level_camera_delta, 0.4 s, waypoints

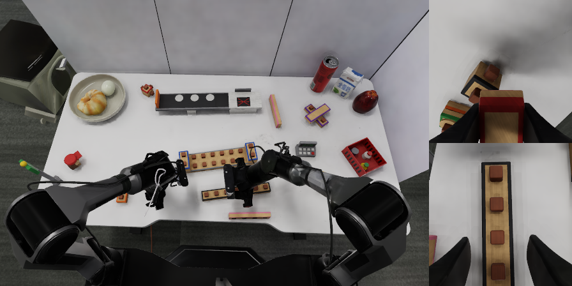R 41 807 215, -49 87 -6, -13 -1 99, 44. L -197 784 209, -31 95 4, 28 13 -95, 31. Camera 859, -1 91 42, 100 1 0

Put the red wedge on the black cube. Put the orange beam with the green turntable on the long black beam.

R500500500500500500501 L486498517494538514469
